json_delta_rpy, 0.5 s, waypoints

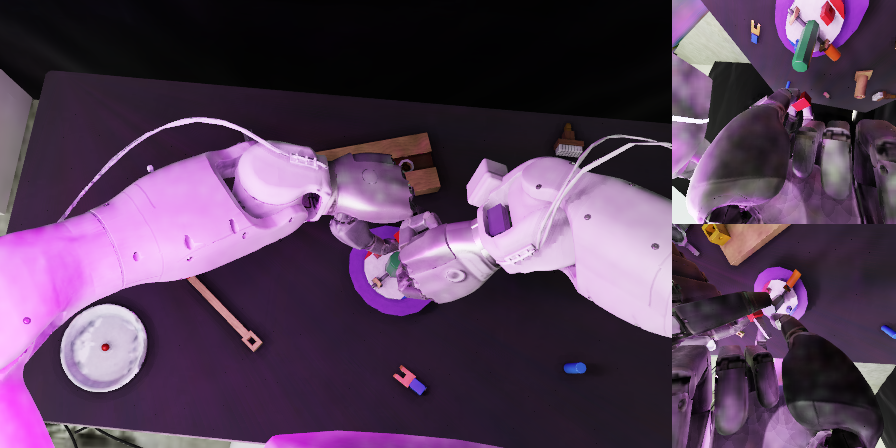R 404 -39 193, 36 30 -89, 59 -81 -4, 15, tips -43 -83 196, -40 -104 195, -24 -78 97, -4 -79 90, 16 -86 80. L 426 -22 191, -22 -40 -89, 62 -76 19, 14, tips -40 88 191, -41 111 192, -24 82 99, -5 83 92, 16 87 82. Camera 238 50 953, 26 3 -97, 11 -99 0

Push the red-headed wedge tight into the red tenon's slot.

{"right": {"position": {"x": -13.5, "y": -11.8, "z": 35.9}, "rotation": {"roll": 0.1, "pitch": 0.0, "yaw": 0.0}, "grip": 0.18, "thumb": {"thumb_x": 0.5, "thumb_y": -0.8, "thumb_z": -0.4}, "index": {"index_x": 0.2, "index_y": 0.8, "index_z": -0.3}}, "left": {"rotation": {"roll": 0.1, "pitch": 0.0, "yaw": 0.1}, "grip": 0.00, "middle": {"middle_x": 0.0, "middle_y": 0.1, "middle_z": -0.1}, "ring": {"ring_x": 0.0, "ring_y": 0.0, "ring_z": -0.1}}}
